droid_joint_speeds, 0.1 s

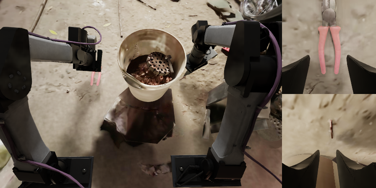R joints -2 137 91 -41 5 58, 422 -250 64, 5 -10 -99, -87 -49 1, 29. L joints -6 128 71 -5 -1 0, 444 208 62, 46 -3 -89, -9 -100 -1, 66. Camera 72 -21 696, 35 -2 -94, -1 -100 1

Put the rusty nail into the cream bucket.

[0.00, 0.00, 0.00, 0.00, 0.00, 0.00, 0.67, 0.12, -0.61, -0.01, -0.65, 0.15, 0.10, 0.24]
